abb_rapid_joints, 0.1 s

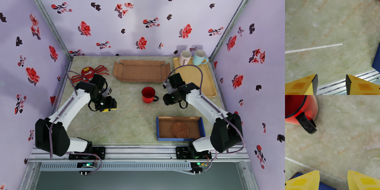R joints 24 81 61 -49 -1 0, 284 -172 123, 32 17 -93, 41 -91 -3, 33. L joints -18 78 62 -66 23 -23, 218 165 138, 2 -41 -91, 5 -91 41, 34. Camera -174 2 949, 51 -1 -86, -1 -100 1
T_ROB_R: MoveAbsJ [24.0,80.5,60.8,-49.1,-1.3,0.4], vmax, fine, tool0;
T_ROB_R: g_MoveTo 32.9;
T_ROB_L: MoveAbsJ [-17.9,77.7,62.3,-65.7,22.7,-22.8], vmax, fine, tool0;
T_ROB_L: g_MoveTo 33.7;

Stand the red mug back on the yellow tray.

T_ROB_R: MoveAbsJ [27.1,85.6,67.0,-40.5,-1.3,-0.4], vmax, fine, tool0;
T_ROB_R: g_MoveTo 34.1;
T_ROB_L: g_MoveTo 34.4;
